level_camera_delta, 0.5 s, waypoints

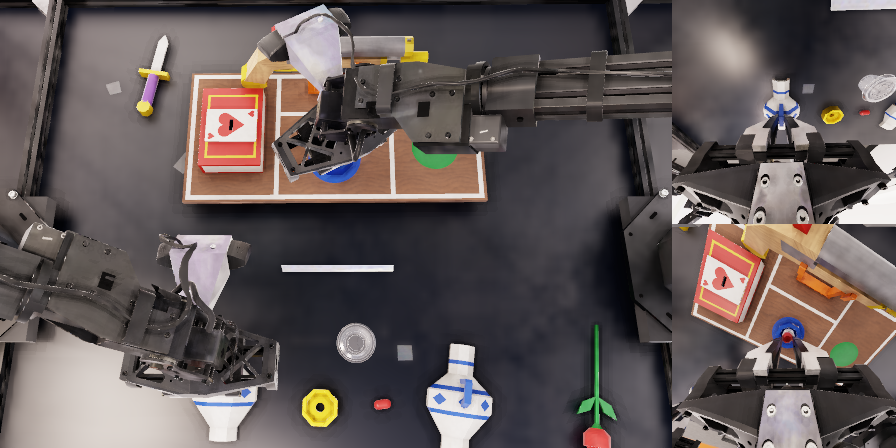R -7 616 277, -15 96 22, 88 2 48, 17. L -140 639 -2, 0 98 -18, 100 0 -2, 8. Camera 693, -1 96 27, 100 1 0

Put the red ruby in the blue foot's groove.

R502506500500500499485 L500500500500500500492
